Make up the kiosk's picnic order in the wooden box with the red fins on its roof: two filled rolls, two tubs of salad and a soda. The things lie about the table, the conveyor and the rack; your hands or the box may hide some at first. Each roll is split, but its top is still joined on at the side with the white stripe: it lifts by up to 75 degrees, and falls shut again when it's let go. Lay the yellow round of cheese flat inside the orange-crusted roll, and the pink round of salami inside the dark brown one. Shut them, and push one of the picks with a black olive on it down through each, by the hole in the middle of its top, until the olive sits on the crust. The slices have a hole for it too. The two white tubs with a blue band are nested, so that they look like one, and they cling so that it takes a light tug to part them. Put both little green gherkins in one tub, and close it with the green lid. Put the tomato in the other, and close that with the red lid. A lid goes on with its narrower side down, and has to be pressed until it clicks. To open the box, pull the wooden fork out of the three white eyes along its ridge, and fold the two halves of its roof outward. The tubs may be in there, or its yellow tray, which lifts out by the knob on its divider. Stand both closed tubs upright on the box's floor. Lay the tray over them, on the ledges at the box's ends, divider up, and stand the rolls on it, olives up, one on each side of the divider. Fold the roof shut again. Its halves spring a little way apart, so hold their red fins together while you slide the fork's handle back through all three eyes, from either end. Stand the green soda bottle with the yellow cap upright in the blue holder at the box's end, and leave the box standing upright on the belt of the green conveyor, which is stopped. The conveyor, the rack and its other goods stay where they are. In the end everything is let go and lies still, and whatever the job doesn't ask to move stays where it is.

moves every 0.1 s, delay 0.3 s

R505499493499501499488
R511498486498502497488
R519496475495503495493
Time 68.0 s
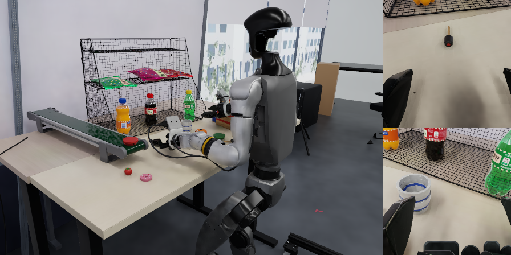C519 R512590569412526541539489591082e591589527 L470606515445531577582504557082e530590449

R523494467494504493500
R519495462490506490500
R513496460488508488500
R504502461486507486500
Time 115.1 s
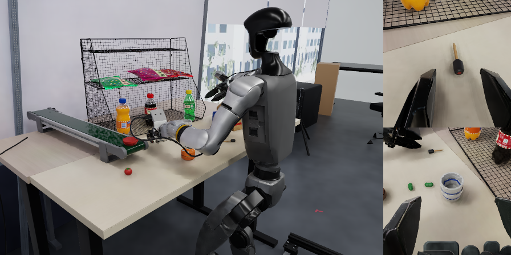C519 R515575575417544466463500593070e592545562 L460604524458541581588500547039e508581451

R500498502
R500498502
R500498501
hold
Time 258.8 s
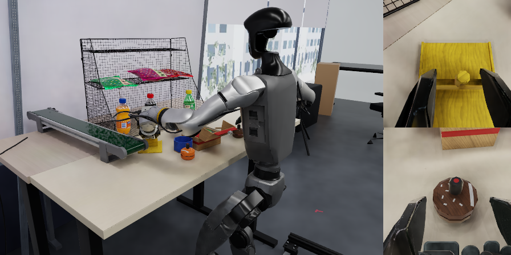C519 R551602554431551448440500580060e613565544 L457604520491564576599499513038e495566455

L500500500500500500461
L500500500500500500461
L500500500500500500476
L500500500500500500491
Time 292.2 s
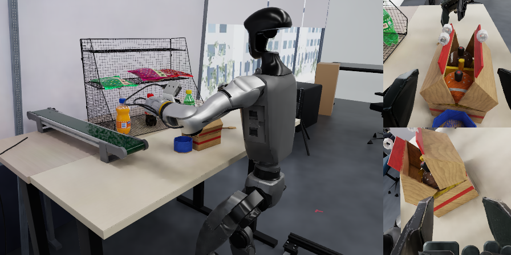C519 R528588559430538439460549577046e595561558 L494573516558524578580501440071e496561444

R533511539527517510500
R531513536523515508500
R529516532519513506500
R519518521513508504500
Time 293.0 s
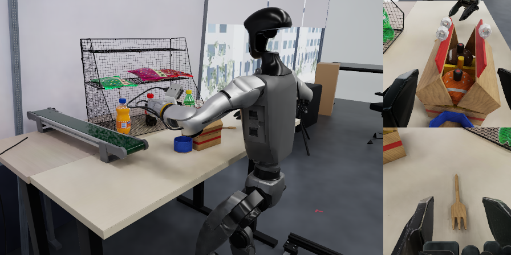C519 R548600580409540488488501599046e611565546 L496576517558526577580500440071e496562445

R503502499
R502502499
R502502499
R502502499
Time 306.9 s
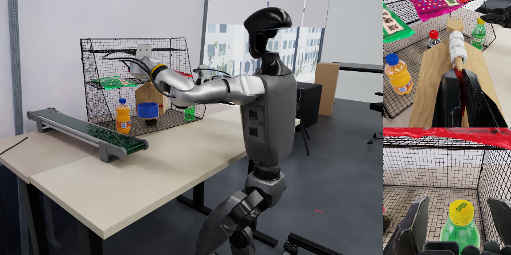C519 R495567604431521569571500571056e568569556 L457543518500528596600498501006e491542448

R497495498503499501500 L447494476501473503495
R496496497 L450495476501473503495
R496495496 L460495476502474503495
R496495496 L468497476502474503495
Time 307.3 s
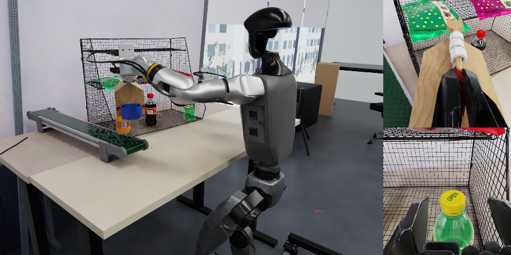C519 R497570604435519574575501566056e569572554 L438543511471528592595498531006e491541450

R496495497 L483498477502476503495
R497496498 L496496481503477503495
R498497499 L503502485503481504495
L505506490504484505495e508522483
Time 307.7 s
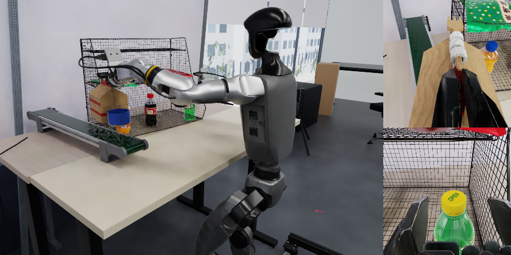C519 R497570604435519574575500566056e569572554 L424547502443530577580499560006e491542449

L503506495504491506495e506521490
L499502497505495507495
L496489498504497509495
L496487498503498507495
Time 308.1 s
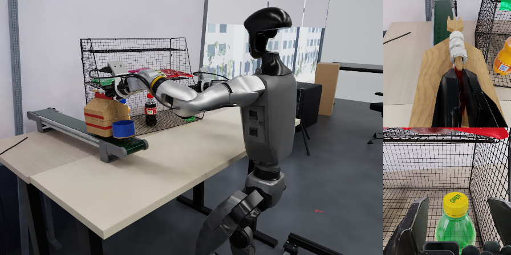C519 R496569604435518573575500566056e569572554 L426558497429534562565498576006e494548443

L496486497501498506495
L496486497501498505495
L496486497501498505495
L497486497502499505495
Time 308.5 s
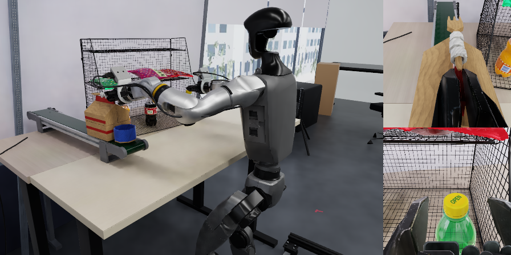C519 R496569604434518573575500567056e569572554 L426560497427531561564498577006e495553442

L497487498502499505495
L498489499502500504495
L499494499
L500498499
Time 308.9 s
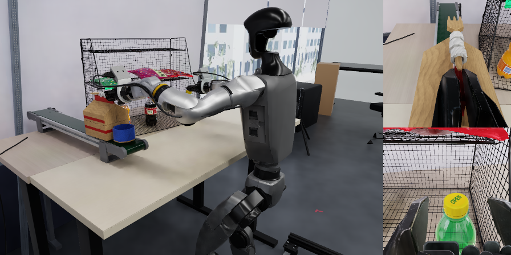C519 R496569604434518573575500567056e569572554 L425558496425528560563499578006e495552441

L500503499
L500507500
L500510500
L500511501
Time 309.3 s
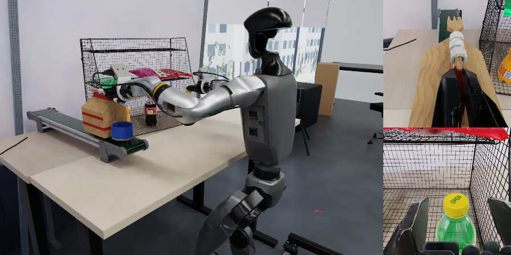C519 R496569604434518573575500567056e569572554 L425557496425526560563500578006e495552441

L500510501
L500509502
L500507501
L500506501
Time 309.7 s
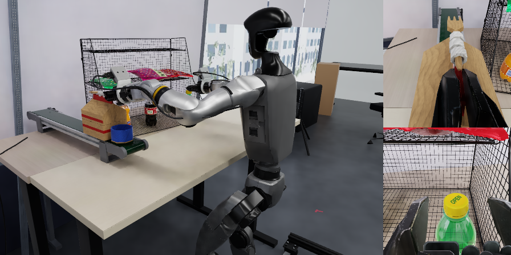C519 R496569604434518573575500567056e569572554 L425559496424526560562500578006e495554441

L501506500
L501505500
L501505500
L501503501
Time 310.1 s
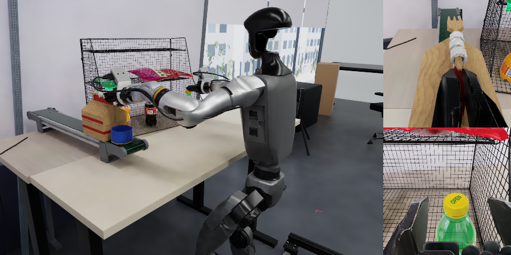C519 R496569604434518573575500567056e569572554 L425560496424525560562500578006e495554441

L501503501
L501502501
L500502501
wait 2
L500503500
L500504500
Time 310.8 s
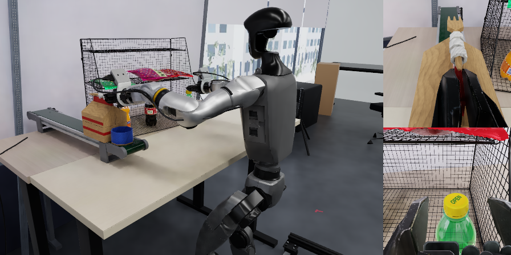C519 R496569604434518573575500567056e569572554 L425561496425526560562500578006e496554441

L500505501
L500506500
L500506500
L501506500
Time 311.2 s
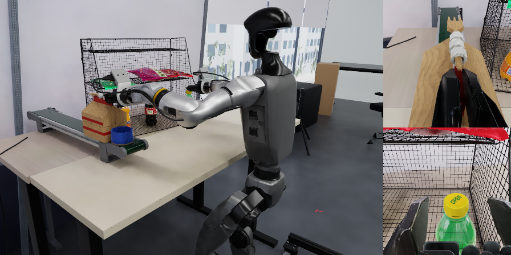C519 R496569604434518573575500567056e569572554 L425561496425525561563500578006e496555441

L501506500
L501506500
L501506500
L501506500
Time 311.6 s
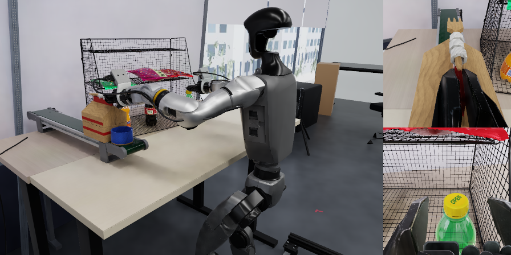C519 R496569604434518573575500567056e569572554 L424561496424524561563500578006e496555441

L501505500
L501505500
L501505500
L501505500
L501504500
L500504500
L500504500
L500504500
R497505503 L500503500499500498540
R494509507 L500503500499500498540
R492513511 L500502499499499499540
R491515512 L499497497500499501520
R493514511 L504492494500499501507
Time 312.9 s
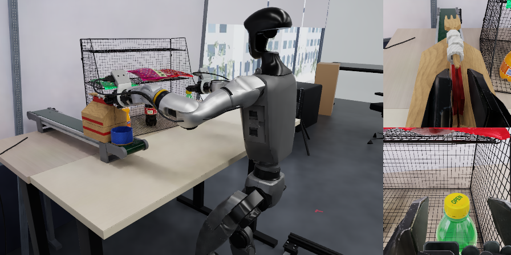C519 R496569604434518573574500567056e568572554 L425562496425525561563500578025e496555441

R494512509 L508488491
R497507506 L514482488
R499503503 L518478487
L519479488
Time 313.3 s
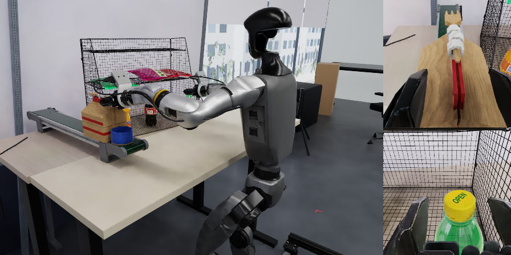C519 R493574608434518573575501567056e565571553 L426562495425526560563500578055e496555440

L518479490
L511484494
L505491498
L501495500
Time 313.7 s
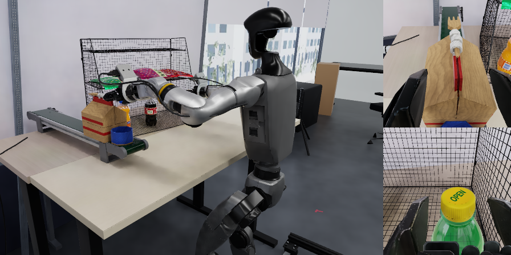C519 R492575609435518574575501566056e564571553 L431556490424527560562501578055e500551434

L499498498
L499498498
L499499498
L499499498
